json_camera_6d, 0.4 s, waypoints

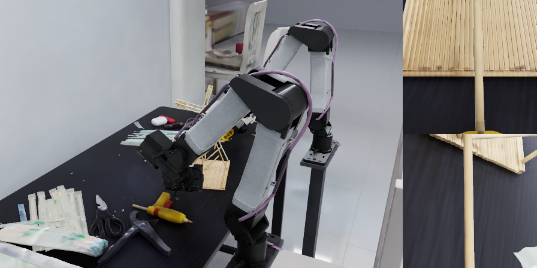R 59 13 1435, -65 71 -26, -70 -70 -16, 2. L -35 123 1124, 13 23 97, 99 4 -14, 2. Camera 625, 0 -92 -40
{"right": {"position": [0.059, 0.013, 1.435], "rotation": [0.296, -0.077, -0.952, -0.700, -0.696, -0.161], "gripper": 0.002}, "left": {"position": [-0.035, 0.123, 1.124], "rotation": [0.068, -0.974, 0.218, 0.989, 0.038, -0.140], "gripper": 0.002}}

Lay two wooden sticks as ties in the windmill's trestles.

{"right": {"position": [0.051, -0.001, 1.431], "rotation": [0.350, -0.073, -0.934, -0.656, -0.731, -0.188], "gripper": 0.000}, "left": {"position": [-0.039, 0.118, 1.125], "rotation": [0.075, -0.975, 0.209, 0.991, 0.050, -0.122], "gripper": 0.000}}
